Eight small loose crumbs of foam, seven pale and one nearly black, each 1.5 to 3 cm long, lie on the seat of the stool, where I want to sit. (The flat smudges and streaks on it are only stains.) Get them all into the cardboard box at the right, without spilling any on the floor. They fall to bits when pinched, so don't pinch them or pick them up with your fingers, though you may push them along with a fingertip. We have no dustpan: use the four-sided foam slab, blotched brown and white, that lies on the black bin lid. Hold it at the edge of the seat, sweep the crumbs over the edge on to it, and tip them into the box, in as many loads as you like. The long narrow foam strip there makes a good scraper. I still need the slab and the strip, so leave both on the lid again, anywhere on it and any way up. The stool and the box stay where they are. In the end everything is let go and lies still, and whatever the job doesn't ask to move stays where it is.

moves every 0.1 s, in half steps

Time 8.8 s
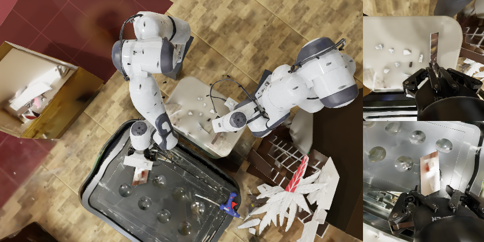C585 R451844221491589455402500518088e471707318 L562850270501600500584499446015e612688299

R502534496 L496560500
R498528498 L496534496
R498524498 L498526502e468516468
R498510498500502500460 L495520505
R500502498500502500460 L496514500
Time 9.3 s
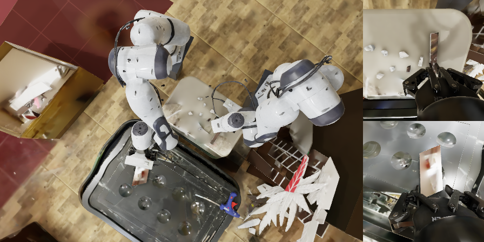C585 R450850221491589455402499519079e467711314 L562858270501600500584499446015e603692286

R502498496500500500460 L498514500
R502500500500500498460 L498516502
R498500500500500498460 L498510502
R498500500500500500460 L498510502
R500500500500500500460 L498510502
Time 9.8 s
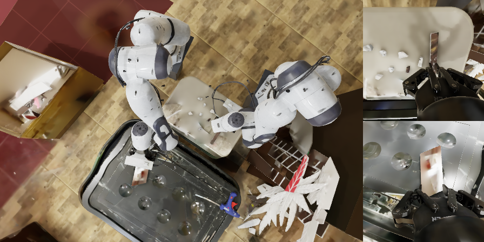C585 R451850221491589455402500519066e467711314 L562859270500600499584499446015e601693285

L498510502
L498510502
L498510502
L498510502
L498510502
L498510502
L498510502
L498510502
L498510502
L498510502
R500486500 L496504502
R500472500 L496498504
R501440506500496500490 L487494509
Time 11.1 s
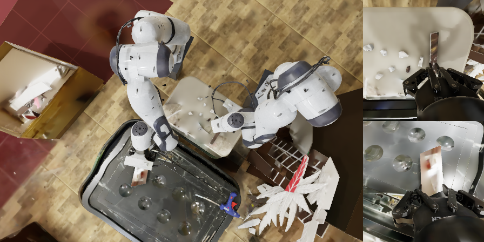C585 R450847220491588454402500519066e469710316 L562858270500600499584499446015e602693285

R503420510500492500490 L480492514500502502490
R501428526502478498490 L462496528
R500452538502466498490 L449500538
R490486547502458498490 L438502547
R494500536500466498490 L463504526
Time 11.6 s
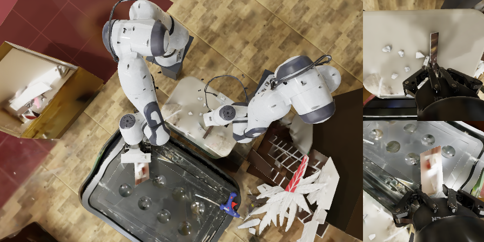C585 R450833228504589454400500492066e465698332 L550857278499600499584500445015e599693288

R503504541498458498490 L465504524
R506504553498442500490 L454502533
R494504568500436496490 L436502549
R492500566500436496490 L438504547
R502500565500436498490 L441504539
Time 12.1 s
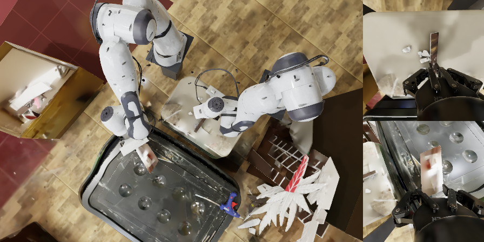C585 R450834241526588461416501446066e455696342 L539857287499600499584500445015e594695290

R502504567500436500490 L439504541
R496504568502434498490 L438502545
R494504568502436498490 L439502543
R494502566502436498490 L439504539
R494504568500436498490 L437504539
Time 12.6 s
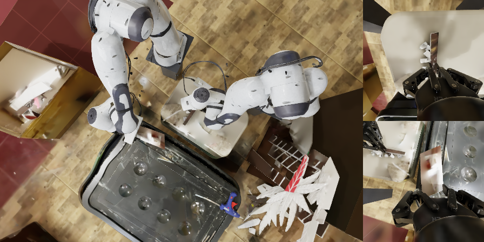C585 R450835259545588483464501407066e454695347 L523857297499600499584500445015e587698293

R492504566502436498490 L437504541
R492504568502436500490 L439502541
R492506566502436500490 L441504541
R492506566502436500490 L454504531
R490504567502436498490 L467504520
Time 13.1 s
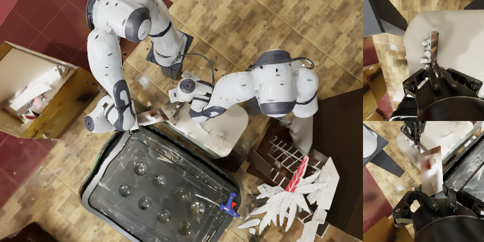C585 R448836278546587515531500405066e452695347 L508857307499600499584500445015e579703295

R492506566502436500490 L487502509
R492506566502436500490 L495504505
R494510566502438500490 L500504502
R497514562502440500490 L500504502
R511538546500454502490
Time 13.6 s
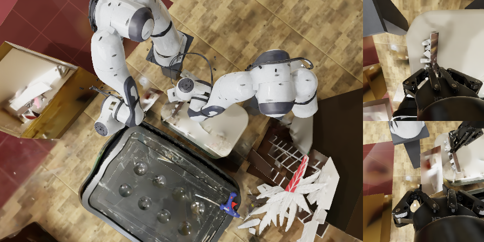C585 R448839294532587539578499438066e453695346 L507857308500600499584500445015e579704295

R525558529500468502490
R537580510500484502490
R537588496502494502490
R525566493
R515540496
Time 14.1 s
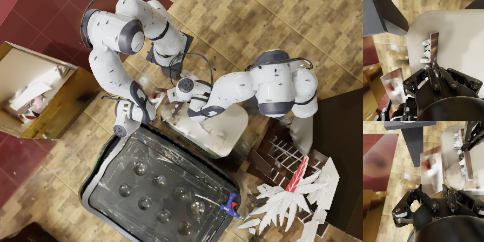C585 R457856296527587542585499447066e446702338 L507857308500600499584500445015e578704295

R498510498
R498504502
R498502502
R498502502
hold
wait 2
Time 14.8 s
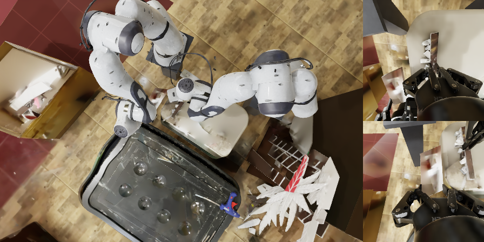C585 R457857295526587542585500447066e445703337 L506858308499600499584500445015e579704295

hold
hold
R502510498 L506490497
R506520499500502500490 L515482492
R513530495 L524462487500502500490
R515532494 L526446485500506500490
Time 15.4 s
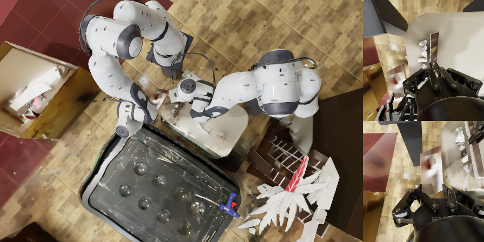C585 R459861295526587542584500446066e443705335 L509853306499600500583500444015e582701295

R513520491 L524460499500520500490
R511508493 L525482513500534498490
R507500495 L525500525500550498490
R507500495 L523496523500562500490
R504500496 L529494526500566502490
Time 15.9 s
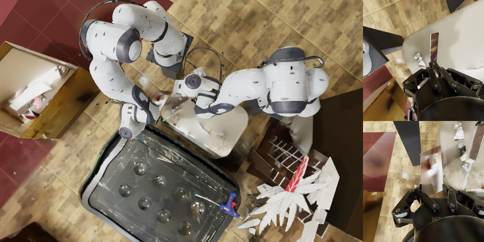C585 R461864294526587542585501447066e443707332 L515850312500600500551500414015e588697295

L531494526500566502490
L531494526498566500490
L527496525498568500490
L527496525498568500490
L529496526500566500490
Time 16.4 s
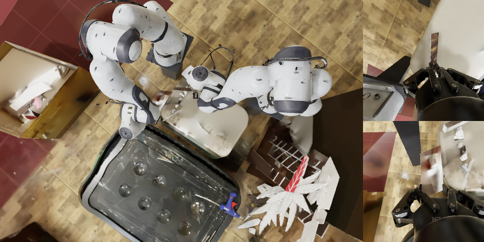C585 R461864294526587542585501447066e443707332 L522850321500600500488500401015e590696296

L529494524500562500490
L528494521500562502490
L522500515498548502490
L517506510498534500490
L508522503498520500490
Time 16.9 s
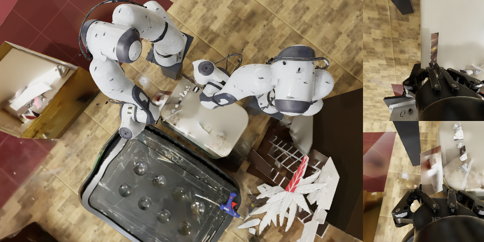C585 R461864294526587542584500446066e443707332 L528851327499600501446500416015e591696295

L502536498500506500490
L493536487
L486528478
L475510459
L468502448
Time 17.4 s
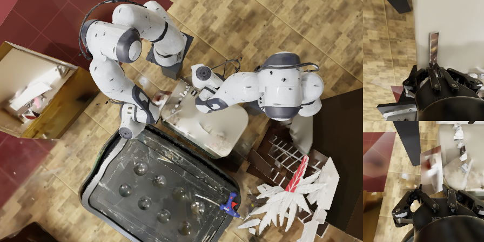C585 R461864294526587542584500446066e443707332 L525858322499600501445501416015e584701291

L463496439
L465498441
L466498448
L466498446
L467498442
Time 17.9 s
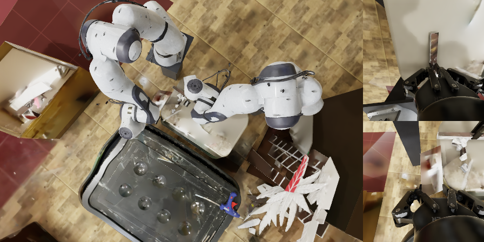C585 R461864294526587542584500446066e443707332 L516858309499600501445500416015e583703285

L466498444
L466498444e496508485
L466498446e495508487
L475498457
L482498468
